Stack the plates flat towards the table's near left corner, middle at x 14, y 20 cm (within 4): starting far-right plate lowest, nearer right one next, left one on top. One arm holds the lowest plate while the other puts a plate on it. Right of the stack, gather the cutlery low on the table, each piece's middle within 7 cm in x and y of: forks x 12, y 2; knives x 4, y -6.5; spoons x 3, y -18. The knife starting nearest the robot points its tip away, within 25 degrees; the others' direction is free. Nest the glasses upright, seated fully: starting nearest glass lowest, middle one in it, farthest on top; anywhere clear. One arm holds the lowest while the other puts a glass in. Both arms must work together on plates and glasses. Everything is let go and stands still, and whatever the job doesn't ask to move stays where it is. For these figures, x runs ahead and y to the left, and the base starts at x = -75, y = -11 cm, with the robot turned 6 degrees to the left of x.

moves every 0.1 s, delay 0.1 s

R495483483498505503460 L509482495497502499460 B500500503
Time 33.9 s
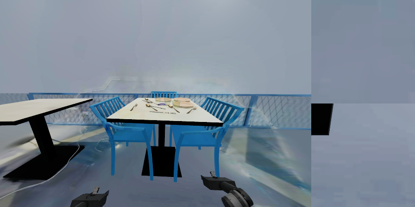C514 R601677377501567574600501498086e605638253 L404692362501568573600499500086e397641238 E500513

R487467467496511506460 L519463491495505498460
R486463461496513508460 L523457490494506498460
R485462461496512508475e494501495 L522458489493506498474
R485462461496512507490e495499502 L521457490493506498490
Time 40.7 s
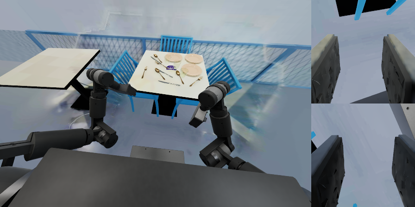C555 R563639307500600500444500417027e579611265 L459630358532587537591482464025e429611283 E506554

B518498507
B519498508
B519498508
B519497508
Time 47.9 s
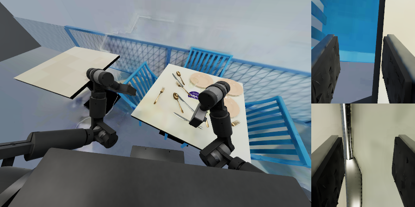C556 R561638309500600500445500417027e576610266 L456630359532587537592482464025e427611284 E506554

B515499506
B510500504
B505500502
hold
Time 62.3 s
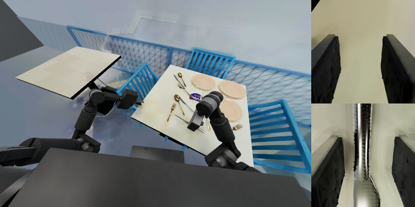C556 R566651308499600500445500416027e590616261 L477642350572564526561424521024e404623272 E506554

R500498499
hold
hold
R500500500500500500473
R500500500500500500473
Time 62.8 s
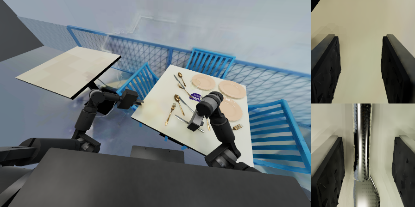C556 R566651308499600500445500416018e590616261 L477642350572564526561424521024e404623272 E506554

R500500500500500500492
R500500500500500500492
R500499500500500500492
R500484500
R500470500
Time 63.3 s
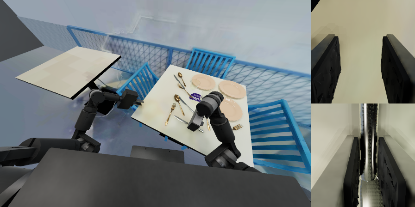C556 R566650308500600500445500416010e589615262 L477642350572564526561424521024e404623272 E506554

R496462496500508500492
R493461491500516500492e490484517
R491460489500518500492e498482520
R493461488500517500492
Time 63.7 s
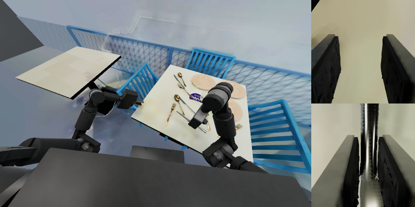C556 R565635305499600500431499427010e586610268 L477642350572564526561424521024e404623272 E506554

R496477494501509500492
R501494499
hold
hold
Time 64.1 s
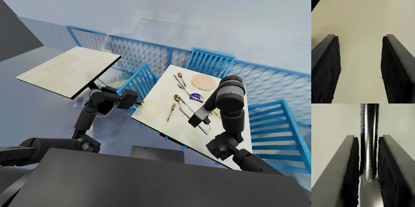C556 R563627303499600501424500436010e590604275 L477642350572564526561424521024e404623272 E506554

hold
Re500499500
R499500501500502500491e502499501
R498501503501506500491e505499501
R498503504502509500491e508499501
R498504505503511500491e511499502
R497505505503513500491e513498502
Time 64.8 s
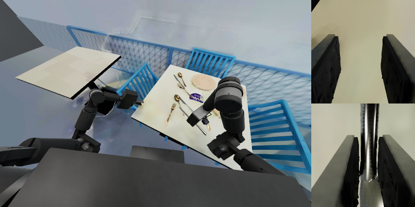C556 R563628304500600502418501443010e593604275 L477642350572564526561424521024e404623272 E506554

R497506504503515500491e514498502
R497508504502516501491e515498502
R497510503502518501491e517497502
R497511501501519501491e518497502
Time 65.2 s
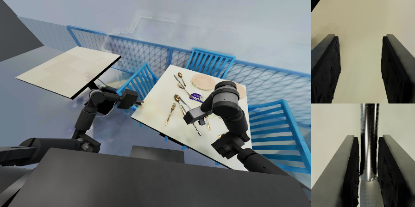C556 R561631306500600506408502461010e597604276 L477642350572564526561424521024e404623272 E506554

R497512499501519501491e518497501
R498514497500519501491e518497501
R499515495499519501491e518497500
R499515494499519502492e517497500
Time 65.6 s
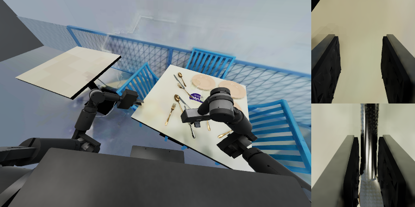C556 R560637305500600507400501492010e606602277 L477642350572564526561424521024e404623272 E506554

R500516492498519501492e517497499
R501516491497518501491e515496500
R501515491497516501492e514496499
R501514490497515500492e512496499
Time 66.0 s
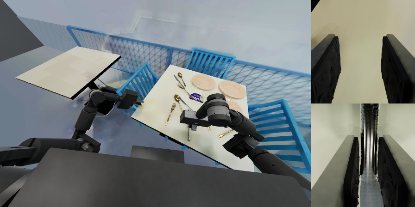C556 R559642302500600505401499517010e611601276 L477642350572564526561424521024e404623272 E506554

R502512491498513500492e510497499
R502509493498511500492e509497499
R502507494498508500492e507498500
R501504496499505500492e504498500
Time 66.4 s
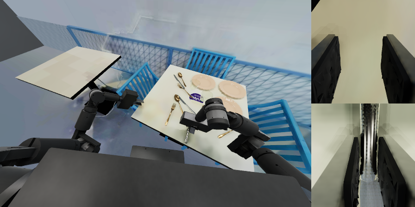C556 R560648299500600501407500536010e616600276 L477642350572564526561424521024e404623272 E506554

R500501498e502499500
hold
hold
hold
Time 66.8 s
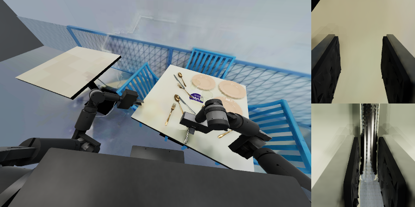C556 R560649298500600500408500539010e617600276 L477642350572564526561424521024e404623272 E506554

hold
R500502500e501500499
R500507500e501502497
R500507500e502502497
R500504500e501501499
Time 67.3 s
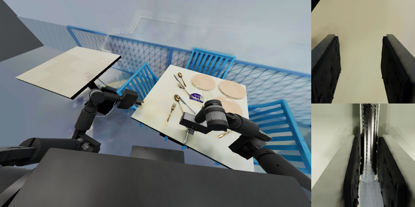C556 R560650298500600500408500539010e617600276 L477642350572564526561424521024e404623272 E506554

hold
hold
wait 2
R500499500500500500517
R500499500500500500517
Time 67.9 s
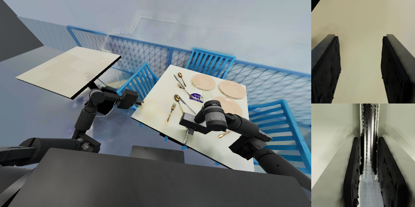C556 R560651298500600500408500539010e617601275 L477642350572564526561424521024e404623272 E506554

R500500500500500500507
hold
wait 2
R500484500
R500469500
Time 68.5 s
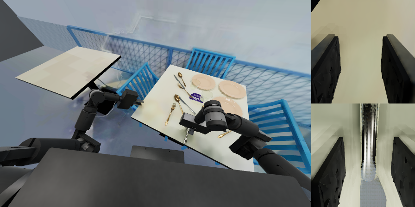C556 R560650298500600500408500539026e617600276 L477642350572564526561424521024e404623272 E506554

R499479501
R500494501
hold
hold
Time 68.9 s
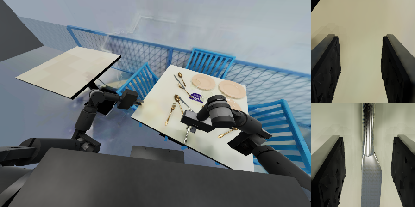C556 R560643298500600501408500539026e616598278 L477642350572564526561424521024e404623272 E506554

R499500501e499499500
R496500507500498501500e497498502
R493499516501495502500e495497503
R490499524502493502500e492496505
R488499530502492502500e489494507
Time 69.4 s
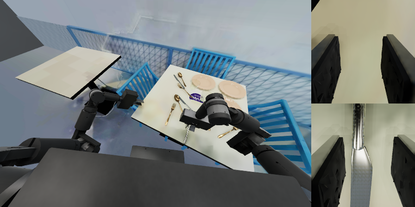C556 R559644302499600500406499534026e614597279 L477642350572564526561424521024e404623272 E506554

R487499535503491502500e487493508
R488498539504490502500e486492508
R489498542504489502500e485492508
R491498543505488501500e484491508
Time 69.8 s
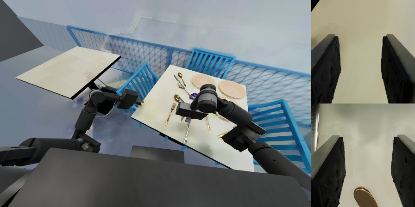C556 R554644317496600504402495519026e609594282 L477642350572564526561424521024e404623272 E506554

R493499543505487500500e484490508
R495499541505487499500e484490507
R497499538505487499500e484490506
R499499535505488498500e485490505
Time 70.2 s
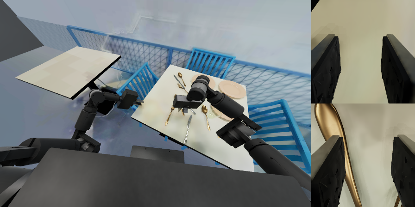C556 R551644335494599510400494499026e603590285 L477642350572564526561424521024e404623272 E506554

R501500531504489497500e486491505
R502500526503490497500e488492504
R502500520503492498500e491494503
R502499515502494498500e494496502
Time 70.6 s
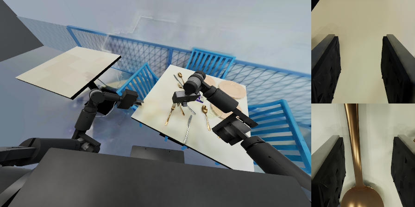C556 R552644347496599515402499483026e597587287 L477642350572564526561424521024e404623272 E506554

R501500508501497499500e496497501
R500499503e499499500
hold
hold
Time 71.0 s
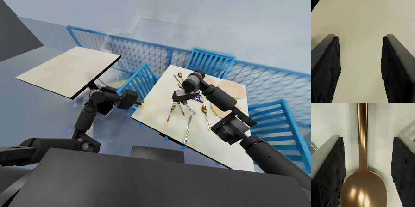C556 R552644350496599516402500479026e596586287 L477642350572564526561424521024e404623272 E506554

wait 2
R500501500
R500502501
R500503500
R500502500
R501502500
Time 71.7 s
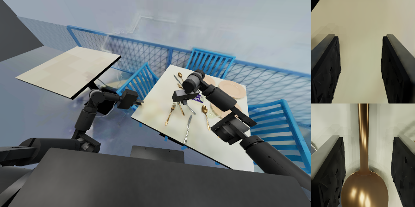C556 R552644351496599517402500479026e596586287 L477642350572564526561424521024e404623272 E506554

R501503500500499500500
R500503501
R500502501
R500502500
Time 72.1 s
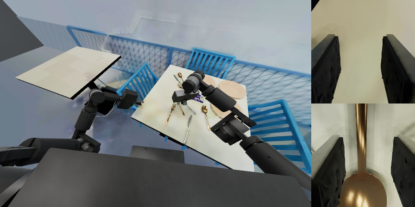C556 R552645351495599517402499478026e596587287 L477642350572564526561424521024e404623272 E506554

R500503500
R501503500
R501503500
R500502500
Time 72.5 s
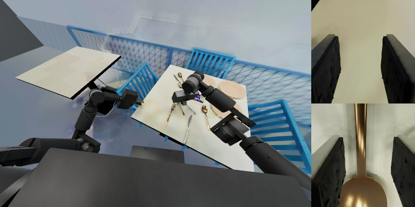C556 R552647351495598517403499478026e596587287 L477642350572564526561424521024e404623272 E506554

R500502500
R500503501
R500503501
R500502500
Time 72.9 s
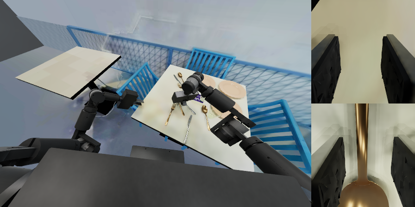C556 R552648351495598517402499478026e596588287 L477642350572564526561424521024e404623272 E506554

R501502500
R501503500500499500500
R500503500
hold
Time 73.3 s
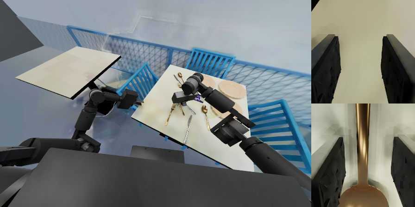C556 R552649351495598517403499477026e596588286 L477642350572564526561424521024e404623272 E506554

hold
hold
hold
R500499500500500500474
R500499500500500500474
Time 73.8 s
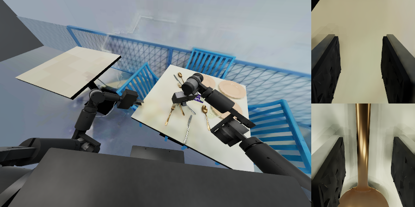C556 R552649351495598517403499477026e596588286 L477642350572564526561424521024e404623272 E506554

R500500500500500500495
R500500500500500500495
R500499500500500500495
R500484500
R500470500
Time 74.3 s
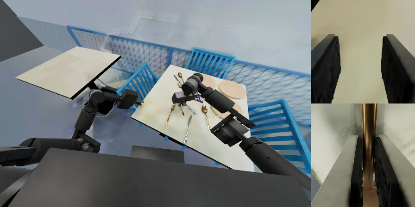C556 R552649351496599516403500477006e596588286 L477642350572564526561424521024e404623272 E506554

R500479501
R500494501
hold
hold
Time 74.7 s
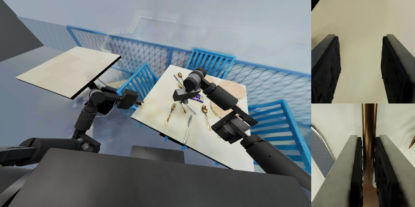C556 R553642352496598517403501477006e596585288 L477642350572564526561424521024e404623272 E506554

hold
R500499498e501501500
R502500495500503500495e504503499
R504500491500506500495e509505498
R506501486500508500495e513507496
R507502481500510501495e516510495
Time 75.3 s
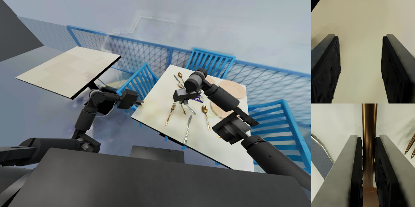C556 R553642349496598518401499483006e598587287 L477642350572564526561424521024e404623272 E506554

R510503476500511501495e518512493
R512504472500512500495e520512492
R513505467499513500495e521512491
R514505463499514500495e522512489
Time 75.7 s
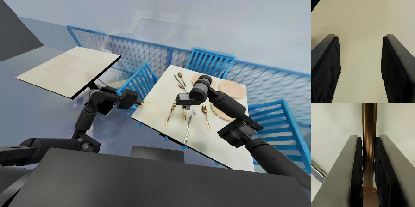C556 R557643338498598518400498501006e606592284 L477642350572564526561424521024e404623272 E506554

R516505461500514499495e522512488
R517506459500513499495e522512487
R518506458499512499495e522511486
R518505459499511499495e520509486
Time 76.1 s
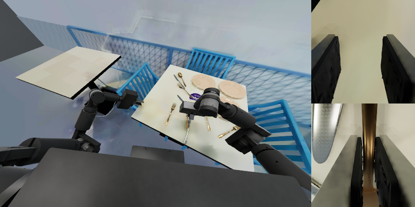C556 R564645322502598518402499522006e615597279 L477642350572564526561424521024e404623272 E506554

R516503462500510499495e519508487
R515503466500509500495e516506488
R513502472500507500495e514505489
R510501480500505499495e509503492
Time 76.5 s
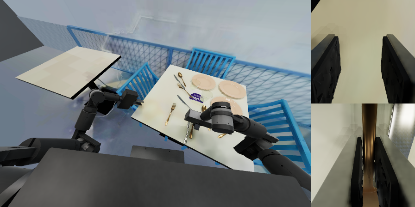C556 R570646306505598517407499536006e622600274 L477642350572564526561424521024e404623272 E506554

R506501488e505502496
R502500495e503500498
hold
hold
